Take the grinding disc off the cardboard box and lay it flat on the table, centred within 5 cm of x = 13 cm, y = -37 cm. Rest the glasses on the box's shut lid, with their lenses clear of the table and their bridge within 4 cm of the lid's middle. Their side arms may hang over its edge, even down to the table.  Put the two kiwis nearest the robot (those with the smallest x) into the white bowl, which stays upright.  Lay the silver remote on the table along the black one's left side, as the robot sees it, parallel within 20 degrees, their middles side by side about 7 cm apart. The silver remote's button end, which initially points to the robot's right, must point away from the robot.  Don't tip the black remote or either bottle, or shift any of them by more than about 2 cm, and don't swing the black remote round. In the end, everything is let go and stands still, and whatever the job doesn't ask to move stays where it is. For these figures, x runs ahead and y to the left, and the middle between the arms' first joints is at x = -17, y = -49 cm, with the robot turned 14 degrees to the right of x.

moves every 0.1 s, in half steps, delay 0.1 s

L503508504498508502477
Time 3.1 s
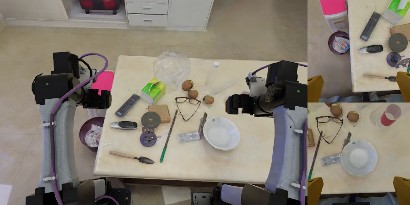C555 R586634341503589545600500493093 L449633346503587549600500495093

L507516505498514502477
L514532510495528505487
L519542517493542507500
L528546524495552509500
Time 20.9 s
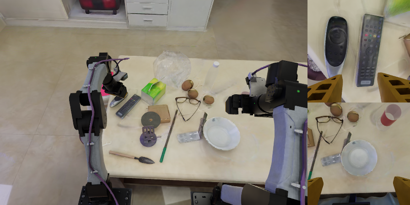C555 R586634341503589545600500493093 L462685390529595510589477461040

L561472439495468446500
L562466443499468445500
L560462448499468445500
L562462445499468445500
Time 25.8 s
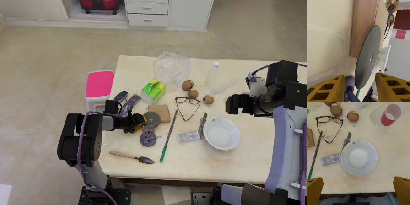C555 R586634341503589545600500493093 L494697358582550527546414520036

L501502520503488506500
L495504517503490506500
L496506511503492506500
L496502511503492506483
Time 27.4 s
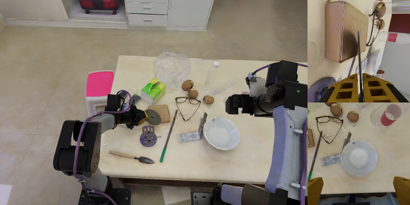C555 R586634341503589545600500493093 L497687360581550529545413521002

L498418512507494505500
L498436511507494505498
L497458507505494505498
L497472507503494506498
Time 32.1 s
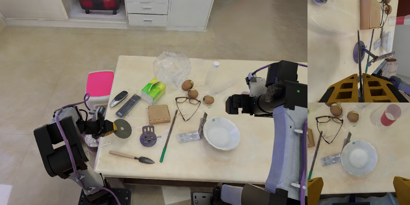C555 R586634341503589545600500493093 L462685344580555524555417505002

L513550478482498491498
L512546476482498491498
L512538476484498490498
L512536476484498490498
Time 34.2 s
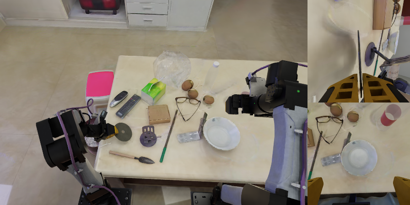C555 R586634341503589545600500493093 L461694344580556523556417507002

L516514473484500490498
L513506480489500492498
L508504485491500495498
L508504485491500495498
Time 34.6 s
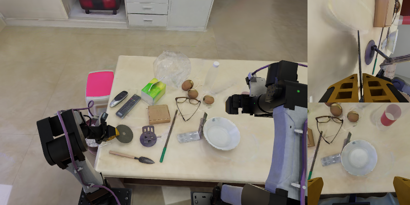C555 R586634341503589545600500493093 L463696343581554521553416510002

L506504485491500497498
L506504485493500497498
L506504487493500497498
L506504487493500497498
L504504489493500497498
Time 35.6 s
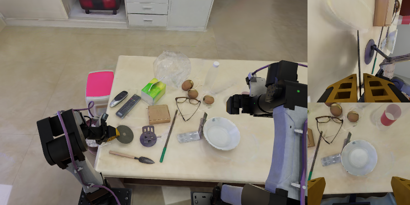C555 R586635341503589545600501492083 L463696342582554521553416511008

R498554573498524511500 L496512501
R499556583500528512500 L493514505
R502556587502532510500 L487512504
R502552589504534510500 L479506506
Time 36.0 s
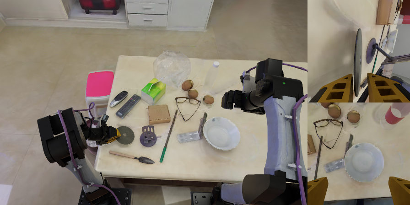C555 R585643350501591541598506483080 L463698341583553519551415514015

R502554589504534510500 L475502506
R503540568503526508500 L475500506
R503542566503526508500 L474496504
R501544571501528508500 L472496501
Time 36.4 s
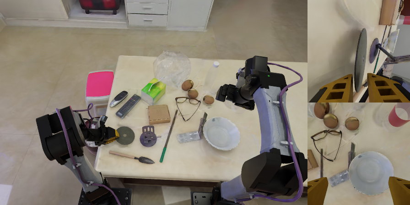C555 R585651360502592540595511471080 L461699341582553519551415514015

R499552581502530510500 L465494500
R501542567501524506500 L471494499
R503532570505526505500 L471490497
R502524577507528507500 L471486495
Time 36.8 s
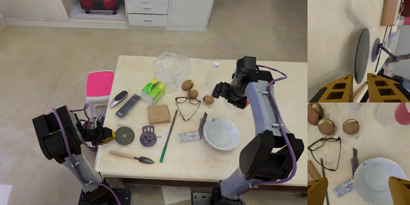C555 R584660368501593536590515459080 L458699341582554520552416514015

R501530591507530507500 L465484494
R500526575507524505500 L471486495
R499532571505524505500 L477470494
R499534571505526507500 L483452493
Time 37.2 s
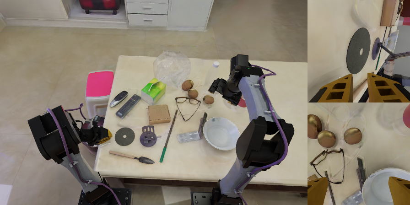C555 R584667378501594535584518449080 L453698340582554520552416513015

R501542583505530507500 L481436493
R501536567505524505500 L483442495
R499546559505522505500 L487428494512502502540
R501550555505522505500 L489416494523504504540
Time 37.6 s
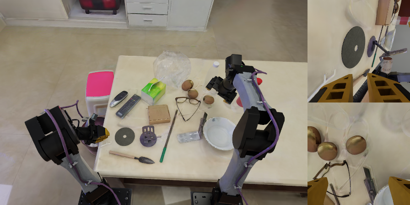C555 R584675386501594534577521440080 L451693340583553519551415514024

R499556559505524505500 L487408496529502505540
R500546549505518503500 L490424500525502504538
R498538539504514501500 L494428501529500503529
R501524532508512501500 L496432503533500501510
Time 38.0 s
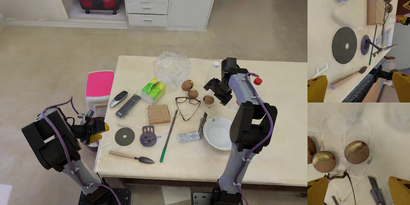C555 R584684391500595533571523433080 L450684339582553523554416505087

R501526528506510501500 L497428505537498502500
R499528520502508500500 L497440507531498501500
R500530510 L499444508529498501500
R499526506 L499448508527498502500
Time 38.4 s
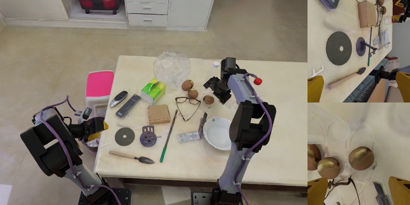C555 R584684394501593536568526431080 L449679339581551529555416495092

R499522504 L497448507529498501500
R499522504 L497448507529498501500
R499522504 L497450507527498502500
R498522502 L497452507525498502500
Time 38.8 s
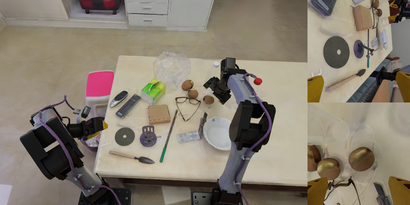C555 R584685394501593536567526431080 L449675339581549533555417488092

R498522502 L497450507525498502500
R498522502 L497454507523498502500
R498522502 L497460507518498501500
R498522502 L497464507516496501500
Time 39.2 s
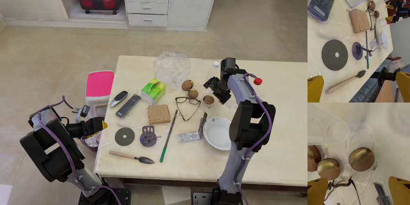C555 R584685395501593536567526431080 L450673339581547535555419482092

R498522502 L497468507514496500500
R498520502 L495468507512496502500
R498514500 L497470505512496500500
R500508500 L497470505510496500500
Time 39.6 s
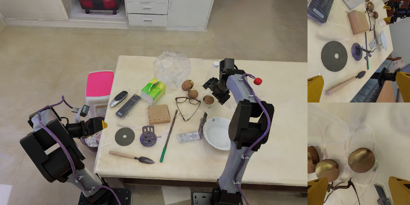C555 R584687395501593536567526430080 L450672339581547536555419481092

L497470505510496500500
L497470505510496500500
L497470505510498500500
L497470505510498500500
L497470505511496502500
L495472507511496502500
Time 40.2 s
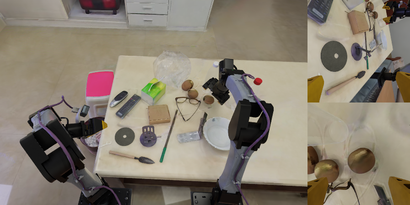C555 R584687395502594535567525430080 L450672339581546536555419481092

L495472507511496502500
L495472507510496500500
L495472507510496500500
L495472507510496500500
L495472507510496500500
L495472507510496500500
L497476505509498503500
L499482504507498503500
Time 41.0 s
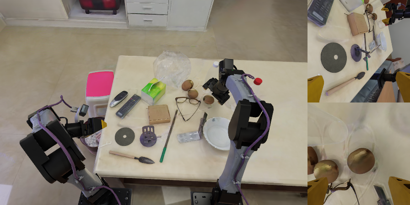C555 R584687395502594535567525430080 L449670340580546538555419480092

L500490502
L500496500
hold
hold
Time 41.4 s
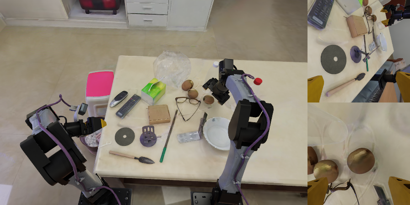C555 R584687395502594535567525430080 L449669340580546539556420478092

R499516504
R500534510
R501554516
R500566522
R500558522
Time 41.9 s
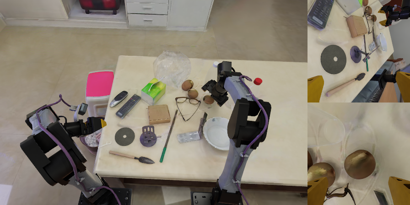C555 R584693396502594534567524430080 L449669340580546539556420478092

R500546522
R501532520506500499500
R503526518508500499500
R502516514
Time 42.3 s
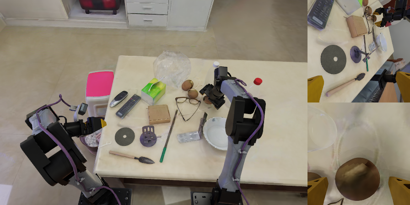C555 R584702398502594533567524430080 L449669340580546539556420478092

R502508510
R502498510504500499495
R501498508502500500495
R501500504500500500492
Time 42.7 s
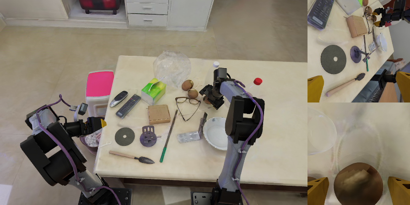C555 R584704399502594535567525430076 L449669340580546539556420478092

R501498504500500500492
R501496504502500500492
R501496504502500500492
R501494504502500500492
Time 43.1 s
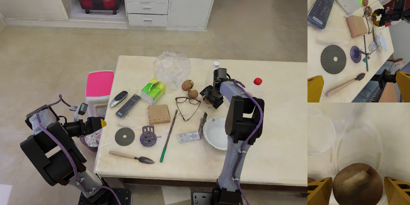C555 R584704399502594535567525430065 L449669340580546539556420478092

R501496504502500500492
R500496502500500500492
R502496502500500500492
R502496502500500500492
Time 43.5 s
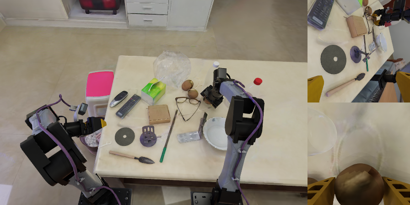C555 R584704399502594535567525430056 L449669340580546539556420478092

R502496502500500500492
R502496502500500500495
R502496502500500500495
R502476500500500500506
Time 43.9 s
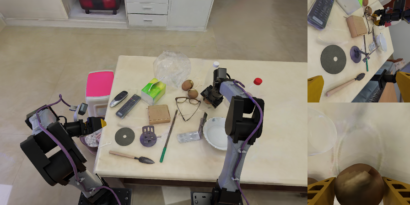C555 R584704399502594535567525430056 L449669340580546539556420478092

R502456498
R501418494
R501380492
R501370494
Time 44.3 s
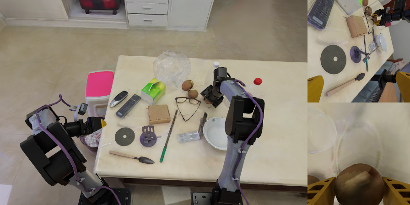C555 R584702398502594533567523430056 L449669340580546539556420478092

R500374490
R500398486
R500418486
R500430490506500499500
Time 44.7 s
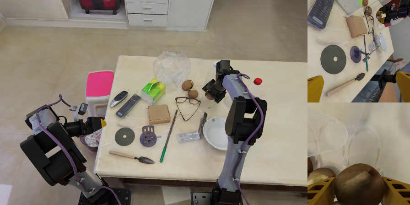C555 R584694399502595533567523429056 L449669340580546539556420478092

R501434492508500499500
R502432498510500498500
R502432500512500500500
R502432500512500500500
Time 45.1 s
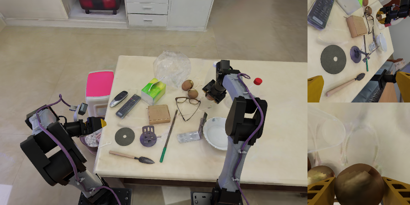C555 R584694398502595530567522429056 L449669340580546539556420478092

R502432500512500498500
R502432500512500498500
R502432500512500500500
R502432500512500500500
R502432500512500498500
R502432500512500498500
R502432500512500498500
R502432500512500500500
R502432500512500500500
R502436502512500498500
R502446500510500498500
R502454500508500499500
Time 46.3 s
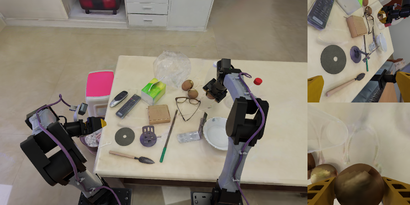C555 R584691398502595532567523429056 L449669340580546539556420478092

R502454500508500499500
R502454500508500499500
R502454500508500499500
R502454500508500499500
R500458502508500499500
R501468504506500499500
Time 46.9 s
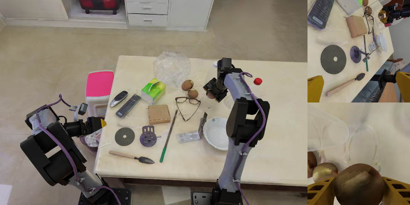C555 R584688397502594533567523430056 L449669340580546539556420478092

R501484504
hold
hold
hold
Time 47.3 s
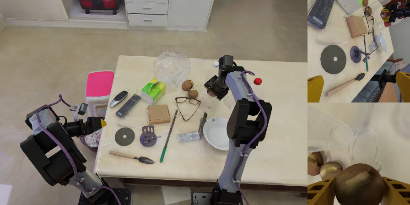C555 R584685398502594535567525430056 L449669340580546539556420478092

hold
hold
R501486496500500498500
R502470489497500496500
R508466460496500490500
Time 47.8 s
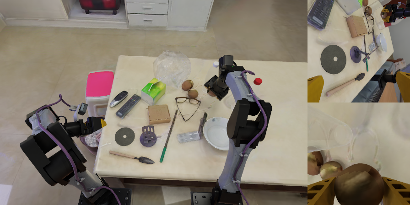C555 R584684397503594535567524430056 L449669340580546539556420478092

R509468434496500488500
R510476415496500487500
R511494407494500487500
R515510408494498487500
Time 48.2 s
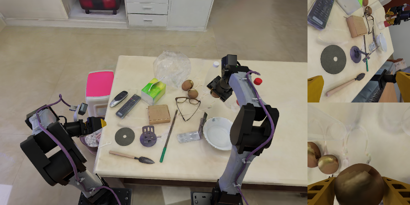C555 R585677388508593535567521429056 L449669340580546539556420478092

R518522410491498485500
R519522416495496485500
R522514421499496484500
R524512421501498484500
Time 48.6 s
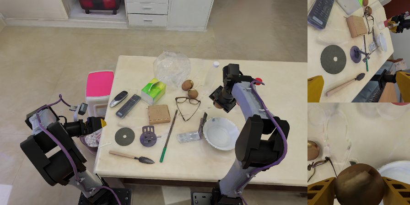C555 R586678372513595529568513428056 L449669340580546539556420478092

R524512421501498484500
R528516421499498484500
R529520418499498484500
R530536422497498482500
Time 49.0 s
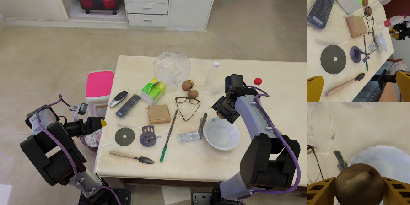C555 R587677358518594529569509428056 L449669340580546539556420478092

R529552426497498482500
R524550449497498484500
R523566482498498488500
R520572511500498488500
